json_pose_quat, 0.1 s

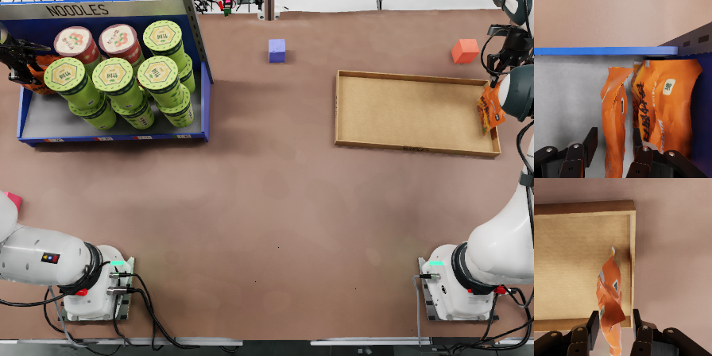R 567 -734 118, -58 5 -81, -11 -99 2, 40. L 573 745 173, 7 0 -100, 100 2 7, 42. Camera -91 13 1034, 35 1 -94, 0 -100 -1
{"right": {"position": [0.567, -0.734, 0.118], "rotation": [0.009, -0.951, 0.056, 0.305], "gripper": 0.040}, "left": {"position": [0.573, 0.745, 0.173], "rotation": [0.027, 0.700, 0.713, 0.024], "gripper": 0.042}}

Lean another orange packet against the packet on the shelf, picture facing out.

{"right": {"position": [0.544, -0.726, 0.108], "rotation": [0.012, -0.951, 0.052, 0.303]}, "left": {"position": [0.572, 0.745, 0.180], "rotation": [0.026, 0.700, 0.713, 0.024]}}
